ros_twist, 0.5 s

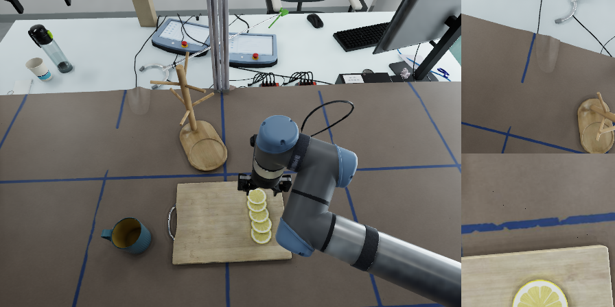R 505 -114 58, 0 0 -100, -9 -100 0, 77. L 761 339 475, -1 0 -100, 25 -97 0, 88. Camera 230 -11 759, 51 -2 -86, -5 -100 0

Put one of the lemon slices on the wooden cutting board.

right_twist: {linear: {x: 0.003, y: 0.005, z: -0.031}, angular: {x: 0.00, y: 0.00, z: -0.01}}
right_gripper: {position: 0.078}
left_twist: {linear: {x: 0.000, y: 0.000, z: 0.000}, angular: {x: 0.00, y: 0.00, z: 0.00}}
left_gripper: {position: 0.088}
